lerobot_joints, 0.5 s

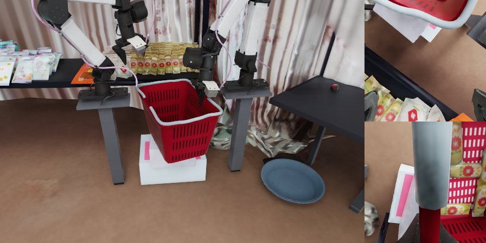R joints 103 84 29 -24 -9 -89, -78 -96 10, -20 15 -97, -21 96 19, 6. L joints -54 57 48 -72 0 92, 99 175 154, 9 -12 -99, -56 82 -15, 90. Camera -1004 128 518, 83 -13 -54, -15 -99 0
{"right_j1.pos": 103.0, "right_j2.pos": 84.1, "right_j3.pos": 28.6, "right_j4.pos": -23.7, "right_j5.pos": -9.2, "right_j6.pos": -89.3, "right_grip.pos": 6, "left_j1.pos": -54.0, "left_j2.pos": 57.4, "left_j3.pos": 48.4, "left_j4.pos": -72.0, "left_j5.pos": -0.2, "left_j6.pos": 91.7, "left_grip.pos": 100}

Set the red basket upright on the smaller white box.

{"right_j1.pos": 78.6, "right_j2.pos": 93.9, "right_j3.pos": 26.6, "right_j4.pos": -12.3, "right_j5.pos": -8.1, "right_j6.pos": -95.5, "right_grip.pos": 0, "left_j1.pos": -54.0, "left_j2.pos": 57.4, "left_j3.pos": 48.4, "left_j4.pos": -72.0, "left_j5.pos": -0.2, "left_j6.pos": 91.7, "left_grip.pos": 100}
